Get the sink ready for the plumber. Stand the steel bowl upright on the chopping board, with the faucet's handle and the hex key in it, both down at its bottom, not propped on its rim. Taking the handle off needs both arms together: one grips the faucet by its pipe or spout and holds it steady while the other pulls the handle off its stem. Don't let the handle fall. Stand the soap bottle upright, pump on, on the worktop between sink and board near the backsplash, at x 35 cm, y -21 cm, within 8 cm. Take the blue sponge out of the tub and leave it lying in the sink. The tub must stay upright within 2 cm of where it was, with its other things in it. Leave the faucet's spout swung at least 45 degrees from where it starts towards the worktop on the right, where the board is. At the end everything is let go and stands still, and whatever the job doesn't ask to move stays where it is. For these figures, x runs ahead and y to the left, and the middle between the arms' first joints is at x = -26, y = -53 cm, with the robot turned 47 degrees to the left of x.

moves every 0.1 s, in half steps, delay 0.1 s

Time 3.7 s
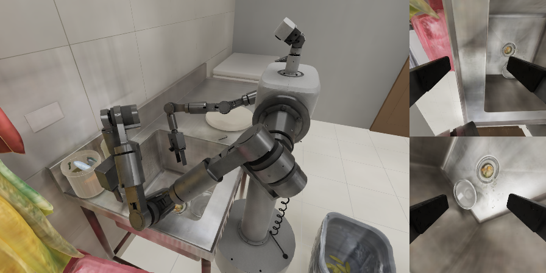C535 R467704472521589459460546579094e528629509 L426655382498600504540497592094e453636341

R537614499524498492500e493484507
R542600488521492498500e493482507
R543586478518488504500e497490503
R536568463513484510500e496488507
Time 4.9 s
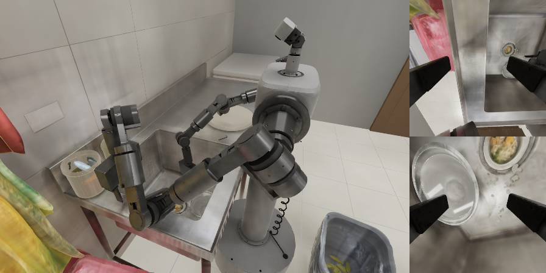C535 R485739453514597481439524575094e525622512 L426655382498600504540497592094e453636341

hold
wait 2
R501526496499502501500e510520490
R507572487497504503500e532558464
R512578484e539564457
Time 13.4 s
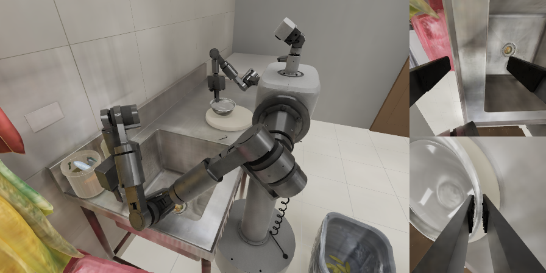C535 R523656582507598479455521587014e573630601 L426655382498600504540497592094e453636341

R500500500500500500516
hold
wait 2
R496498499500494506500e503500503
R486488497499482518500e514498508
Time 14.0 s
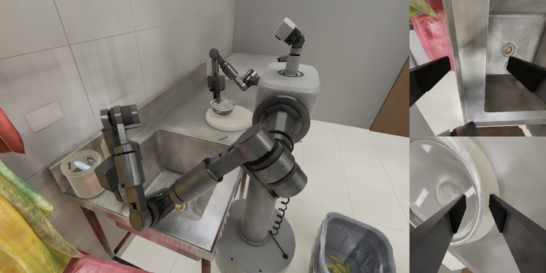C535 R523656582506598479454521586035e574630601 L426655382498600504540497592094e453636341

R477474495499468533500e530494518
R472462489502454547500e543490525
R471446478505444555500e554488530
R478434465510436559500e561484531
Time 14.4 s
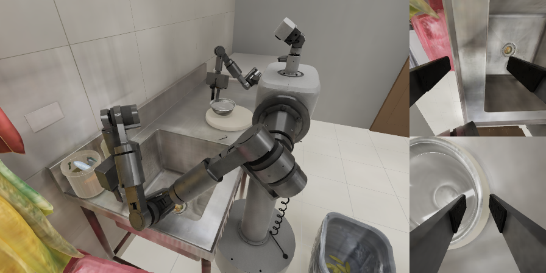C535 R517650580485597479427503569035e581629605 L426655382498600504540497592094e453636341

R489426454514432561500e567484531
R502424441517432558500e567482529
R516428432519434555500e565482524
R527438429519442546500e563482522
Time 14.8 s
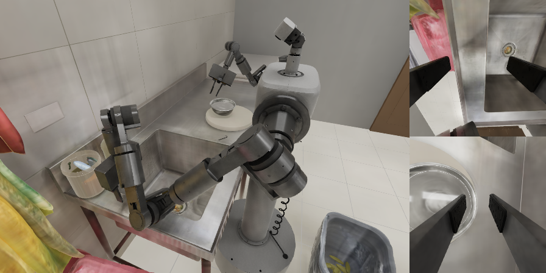C535 R516634568456585473411460521035e594625611 L426655382498600504540497592094e453636341

R531454433518452536500e551484516
R527468449513464527500e540488511
R518482470507478515500e524494507
R508492489503492506500e510498501
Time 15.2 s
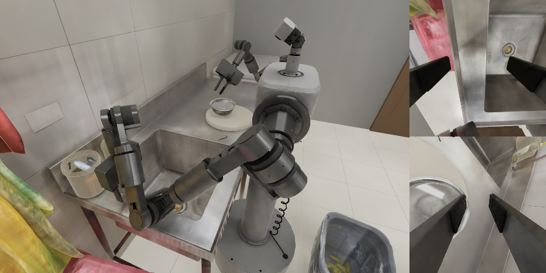C535 R522625556446576465422439487035e604622614 L426655382498600504540497592094e453636341

hold
hold
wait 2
R497508494501496499500e494504497
R494524477507484498500e472510492
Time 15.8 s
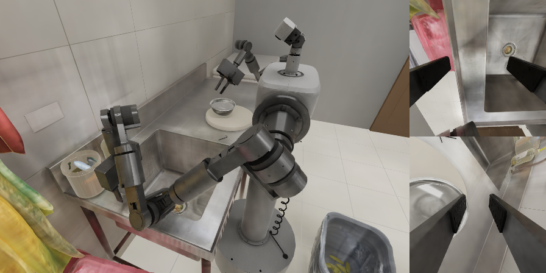C535 R522625555445576465423437485035e603623614 L426655382498600504540497592094e453636341

R491542455514470497500e443518484
R490564432521456493500e415524473
R490576412527444492500e390528458
R494582400530432492500e377530443
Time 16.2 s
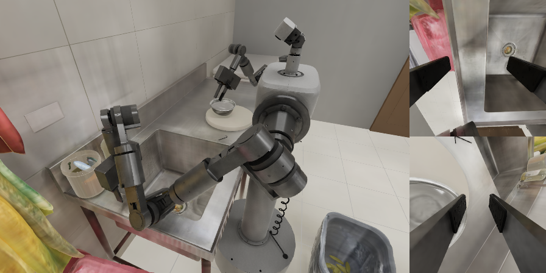C535 R520635544457582462429444457035e591626609 L426655382498600504540497592094e453636341

R502582391532422492500e369528429
R511578388535418495500e367524413
R516574391537414497500e372520402
R521564401535412498500e381514393
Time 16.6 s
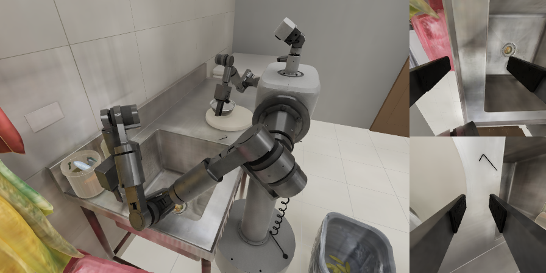C535 R522653522483593468467464413035e564632594 L426655382498600504540497592094e453636341

R525554410534416499500e396510389
R525542422533422501500e409506390
R523532436528430499500e426500398
R517522450523442500500e445498413
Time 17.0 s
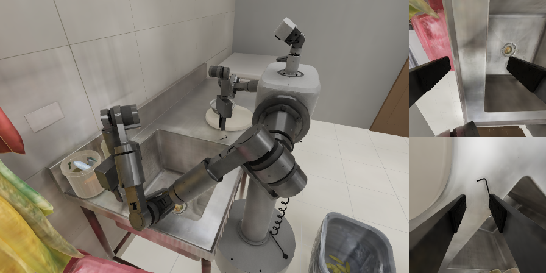C535 R527664505498599487526488404035e543634572 L426655382498600504540497592094e453636341

R512514464518458501500e461498434
R507508479510476501500e478498459
R503502491503490500500e493500485
hold
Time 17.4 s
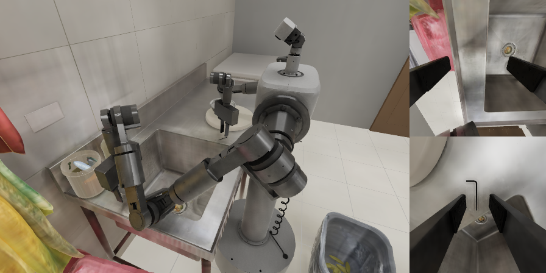C535 R529667499499600498551499414035e536634560 L426655382498600504540497592094e453636341

hold
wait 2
R500518500e506502508
R501554501501502499500e517506528
R500560503e520506531
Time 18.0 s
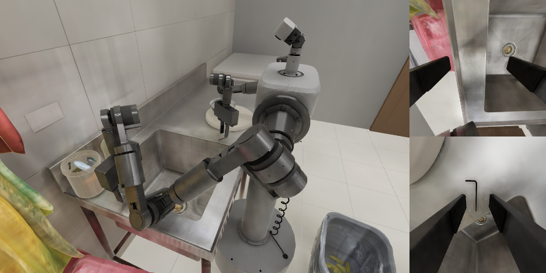C535 R529670498500600498551499414035e536634561 L426655382498600504540497592094e453636341

R500528503e509502514
R501506501
R499512501
R499504501
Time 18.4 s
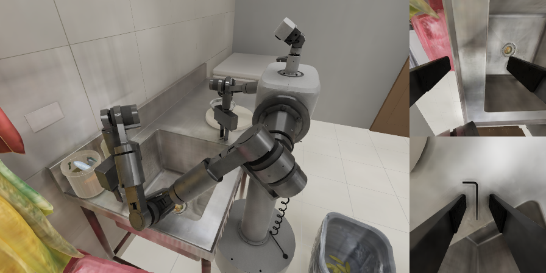C535 R529675499500600499551499414035e539635564 L426655382498600504540497592094e453636341

hold
hold
R500500500500500500465
R500500500500500500465
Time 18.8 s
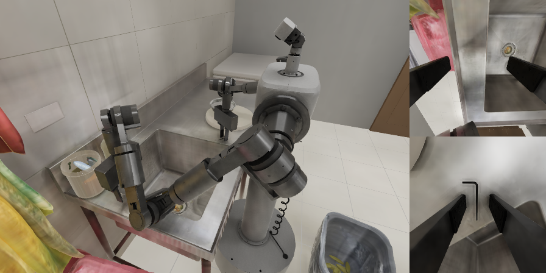C535 R529675499500600499551499414025e539636564 L426655382498600504540497592094e453636341

R501502501501500499484e508522483
Re507522484
hold
hold
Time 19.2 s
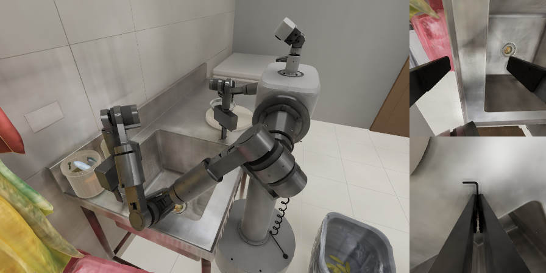C535 R529675499500600499550499414001e540638562 L426655382498600504540497592094e453636341

hold
R497496503499504501499e503500506
R490486513494516503499e509496520
R481472529489534503499e518492539
R473458546485550505499e528488557
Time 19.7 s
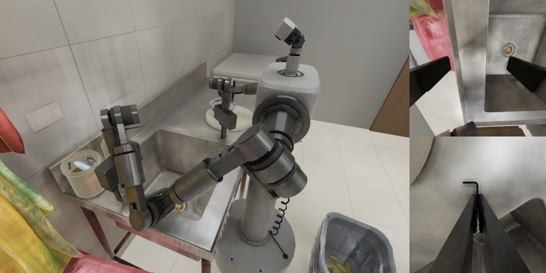C535 R528674501499600497542497409001e541637565 L426655382498600504540497592094e453636341

R466444561480560506499e537484569
R463434576479568507499e547482578
R463424584475574509499e554478580
R469416592473576510499e562476582
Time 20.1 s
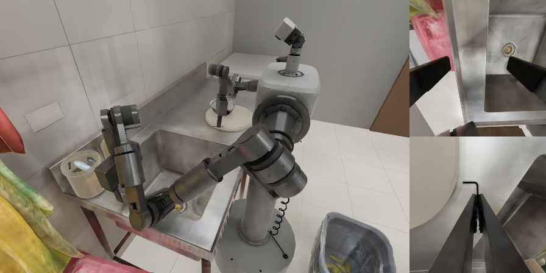C535 R521661515490598484496484401001e550634580 L426655382498600504540497592094e453636341

R476410599473574510499e565472579
R483408601472572512499e571470574
R492410595473566513499e570472565
R502418588478556512499e566474555
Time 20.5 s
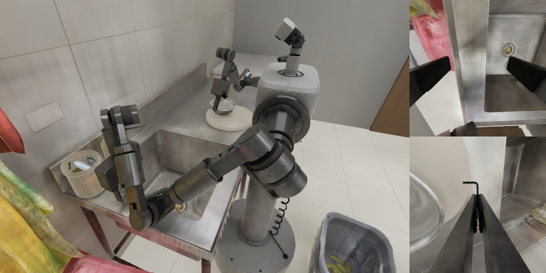C535 R516642535470592475448462424001e563628596 L426655382498600504540497592094e453636341

R506432572480546512499e556478543
R507448554486534509499e544484532
R505468530490518504499e524488518
R502488513496506501499e510498507
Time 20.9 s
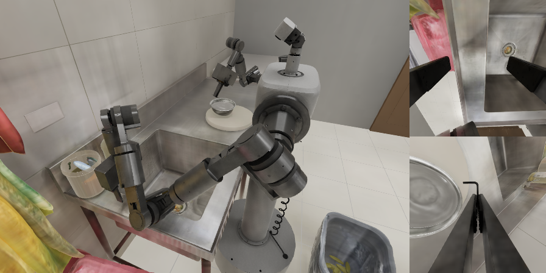C535 R517629549456586475431450448001e574624604 L426655382498600504540497592094e453636341

R501498504
hold
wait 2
R500518508500508494499e500506497
R505562530500530475499e501522490
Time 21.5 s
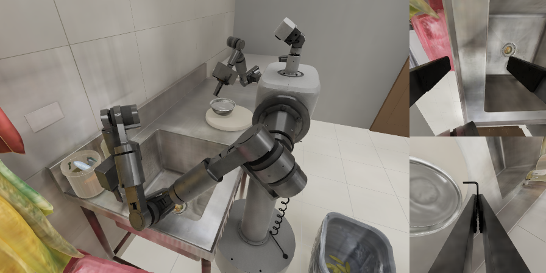C535 R517629550456586475429449451001e575624604 L426655382498600504540497592094e453636341

R521612551501554453499e501538482
R539640560505568443499e507550476
R555638558510570443499e509552476
R562612546512558450499e510544479
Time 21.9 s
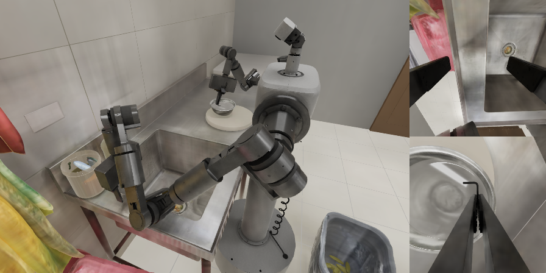C535 R523652561480598491403479488001e576632601 L426655382498600504540497592094e453636341

R546568527509536467499e505528486
R517526511505512489499e503510494
R503504500
hold
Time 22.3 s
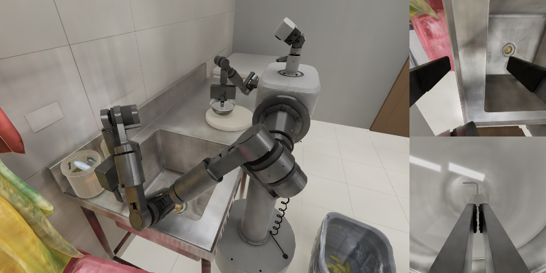C535 R531665566499600499400499509001e577637598 L426655382498600504540497592094e453636341

hold
hold
R500500500500500500519 L500500500500500500460
R500500500500500500519 L500500500500500500460
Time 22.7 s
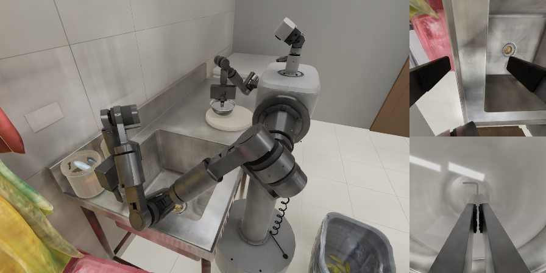C535 R531665566499600499400499509006e577637598 L426655382498600504540497592084e453636340

R500500500500500500509 L500500500500500500468e493490479
L500500500500500500488e493490479
hold
hold
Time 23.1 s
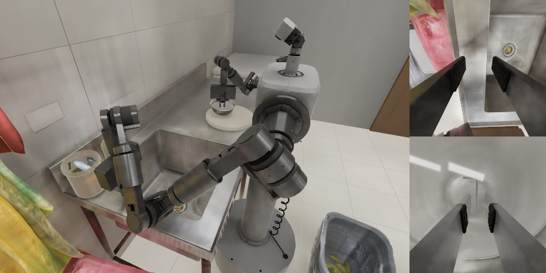C535 R531665566499600499400499509020e577637598 L426655381498600504540497592042e452635338

hold
R494482492496502504500e491496497
R478436471486506512500e466484492
R468388450476510522500e440468487
R472358440471510527500e429456481
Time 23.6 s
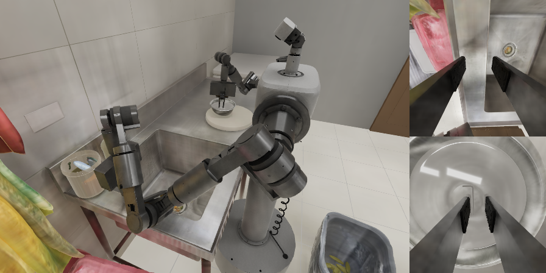C535 R528655561492599492401493513020e572635597 L426655381498600504539497592042e452635338

R485354447471506527500e426450479
R498380459476502522500e439456480
R502424474486500514500e463470487
R500470492496498507500e486488495
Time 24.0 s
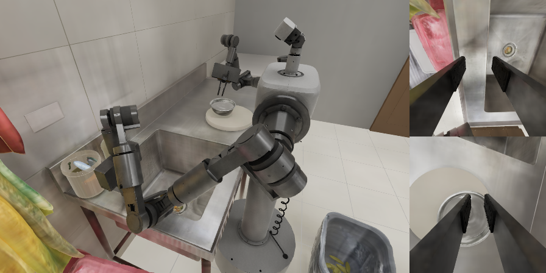C535 R525628551474593474404479521020e559626594 L426655381498600504539497592042e452635338

R500494500
hold
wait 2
L490494507504500501500e500500506
L468478525513498507500e499496518
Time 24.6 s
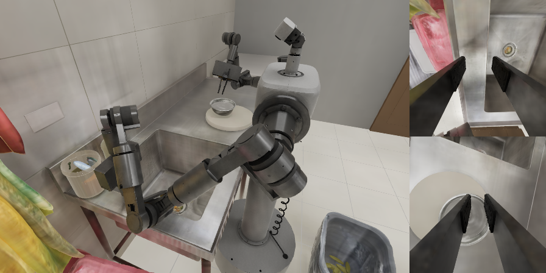C535 R525626551473592473405478521020e558624593 L425655382498600505540497592042e452635339

L439456544524494515500e499494538
L412436554536494521500e500492555
L393424553539492523500e500486569
L386418543539488526500e503482581
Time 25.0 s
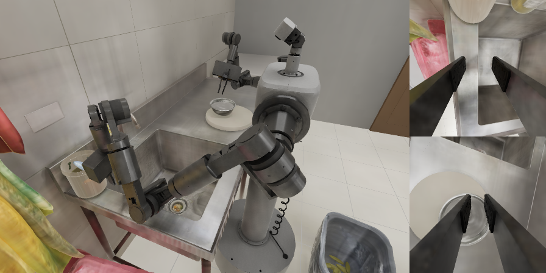C535 R525626551473592473405478521020e558624593 L410644391486596525538482591042e452633348

L389422529536488526500e507478585
L400436515532488522500e510476588
L414456503524488518500e513474585
L433476497517488514500e516474576
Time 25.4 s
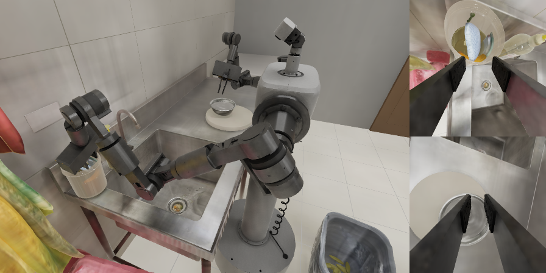C535 R525626551473592473405478521020e558624593 L387629396466583545535467587042e454629365

L452492495512490511500e517478566
L469502498506496506500e514480549
L483504500504498501500e506486528
L494502500e503496511
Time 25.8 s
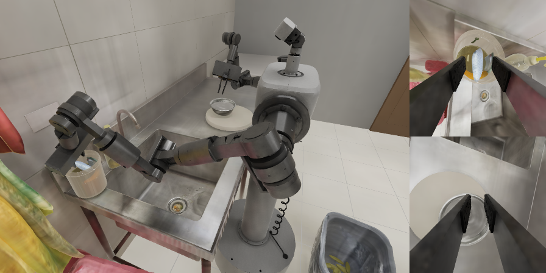C535 R525626551473592473405478521020e558624593 L378628396459577549534462586042e456624377

hold
hold
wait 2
L489530517497502497500e504514496
L473588549493506493500e514540488
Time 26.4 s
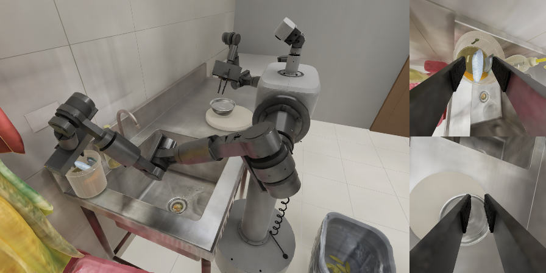C535 R525626551473592473405478521020e558624593 L377629396459576550533462586042e457624379

L475604551493506493500e518544487
L489554523e510524493
L499514504
hold
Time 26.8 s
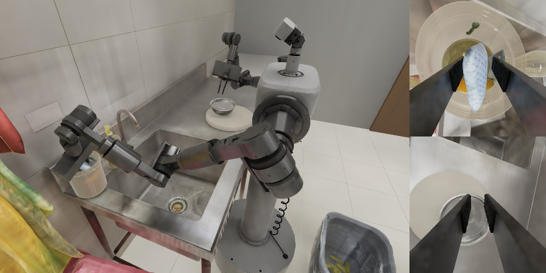C535 R525626551473592473405478521020e558624593 L374644404464580548535464586042e460630377

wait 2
L500500500500500500494
L500500500500500500494
L500500500500500500488
L500500500500500500488
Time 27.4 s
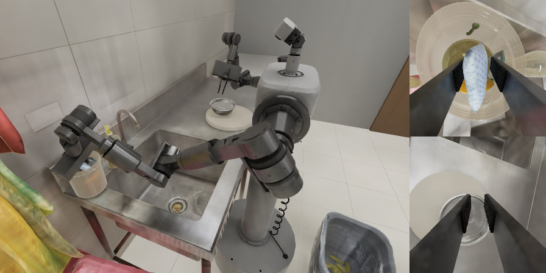C535 R525626551473592473405478521020e558624593 L373644404463580548535464586032e459630377

L500500500500500500488
L500500500500500500488
L500500500500500500489
L500500500500500500490
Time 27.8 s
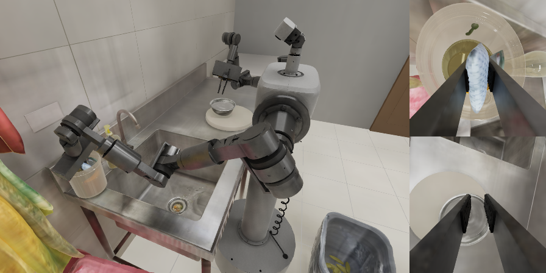C535 R525626551473592473405478521020e558624593 L373643405463579548535464586017e459630377

L501500499500500500491
L500500500500500500495
L499500499500500500495
L500488500501500501495e494498492
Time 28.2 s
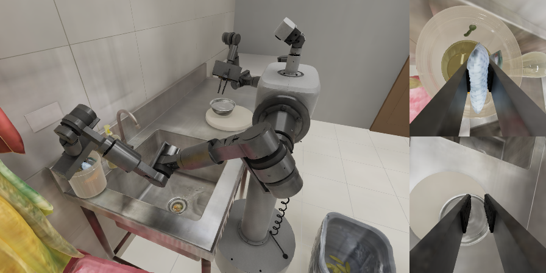C535 R525626551473592473405478521020e558624593 L373643405463579549535464586016e459630377

L500452503506500503504e484490476
L506412506509500506500e470480457
L517388508509502508500e462474441
L533388509507506507500e459468430
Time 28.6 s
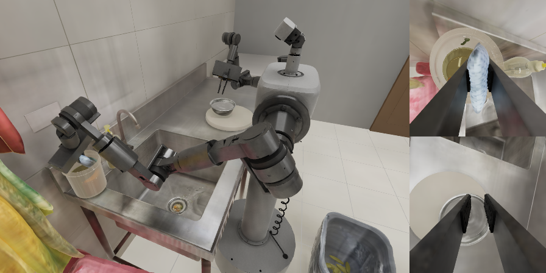C535 R525626551473592473405478521020e558624593 L375630406461576552536461585016e455628370

L547402506501508504500e461464429
L558426506497510500500e466464434
L554452505496508499500e476472447
L532476498497504500500e487484468
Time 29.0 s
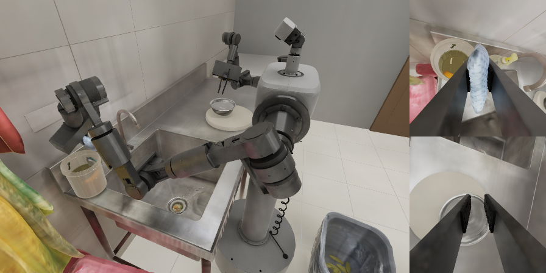C535 R525626551473592473405478521020e558624593 L385612407463575555540460582016e448621357

L513492498e497494489
hold
hold
hold
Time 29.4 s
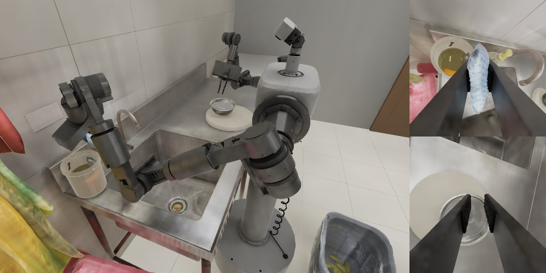C535 R525626551473592473405478521020e558624593 L388610407464575555542461582016e447620353

hold
L506518511499502496500e501506493
L525566538500508486500e508530472
L553624563501512470500e517554450
L585666571502514455500e524568437
L611678563502512449500e530568434
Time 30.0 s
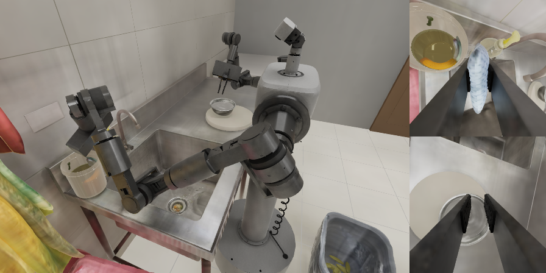C535 R525626551473592473405478521020e558624593 L396627417479579557540453579016e449627347

L613654545501508453500e530556443
L577602521499504466500e521536461
L530540507500500486500e508512486
L504506501
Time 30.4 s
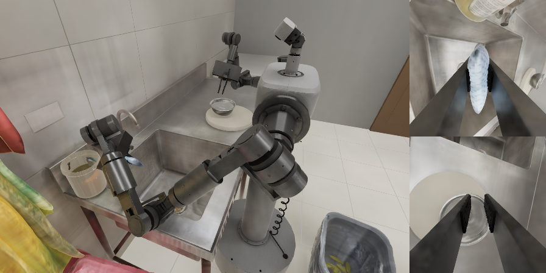C535 R525626551473592473405478521020e558624593 L415654425506581558528443577016e453637337

hold
hold
hold
L502506507e500500503
L505522530501502496500e503504511
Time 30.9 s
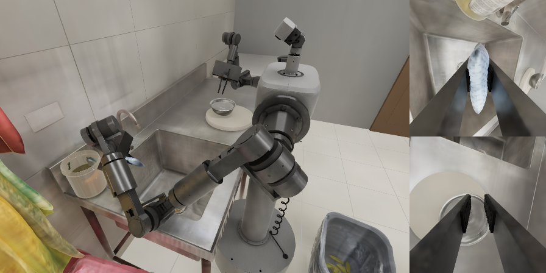C535 R525626551473592473405478521020e558624593 L415654426506581558528443577016e454637337

L512542559507506490500e505510524
L521562584510508487500e509516534
L529582603510506484500e514520544
L536600615511504483500e516522552
